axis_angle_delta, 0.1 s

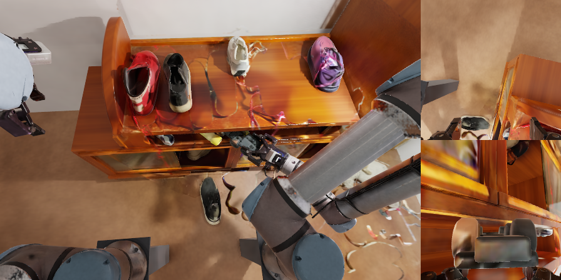R 431 -211 575, 67 72 -19, -73 69 0, 72. L 340 351 991, -1 4 -100, 98 21 0, 87. Camera 66 -3 1420, 41 -5 -91, -7 -100 2

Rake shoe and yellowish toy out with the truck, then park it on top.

right position: -0.8 -2.3 0.1; rotation: -0.12 0.00 0.99 0.3; gripper: 3.2
left position: 0.0 0.0 0.0; rotation: -0.64 0.74 -0.22 0.1; gripper: 8.8
